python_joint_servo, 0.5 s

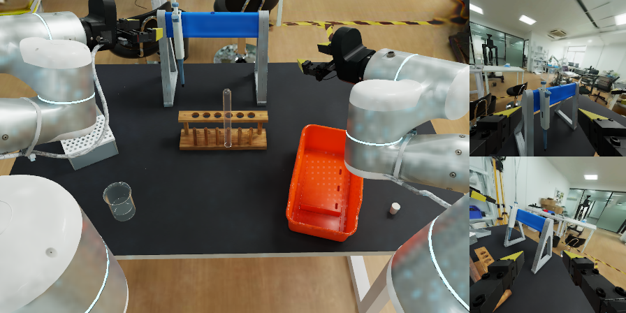R joints -74 66 -32 120 -8 115 -20, 863 -178 251, 76 55 -34, 62 -77 13, 69. L joints 86 68 23 108 1 87 2, 927 221 291, 66 -67 -32, -66 -73 16, 85. Camera 53 32 854, 64 -2 -77, -3 -100 0
right.servo_j([-1.293, 1.159, -0.558, 2.092, -0.136, 2.001, -0.345])
right.gripper.move(0.069)
left.servo_j([1.494, 1.188, 0.408, 1.878, 0.015, 1.523, 0.031])
left.gripper.move(0.085)

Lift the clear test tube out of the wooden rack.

right.servo_j([-1.048, 1.066, -0.805, 2.231, -0.241, 2.288, -0.333])
right.gripper.move(0.052)
